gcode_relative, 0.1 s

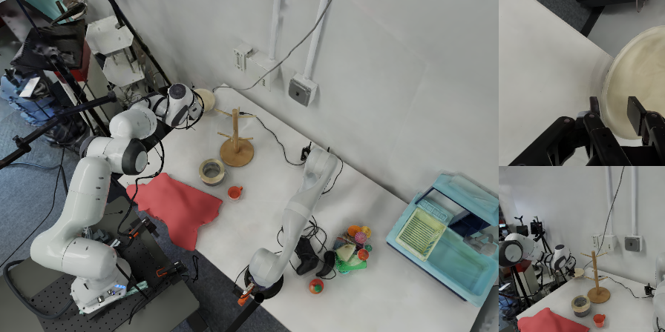R 714 450 70, 31 26 -92, 64 66 40, 33. Camera 256 -511 1484, 29 35 -89, 77 -64 1

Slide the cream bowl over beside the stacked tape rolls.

G91 G1 X1.1 Y1.5 Z-4.0 A0.0 B0.0 C0.0 S33.2
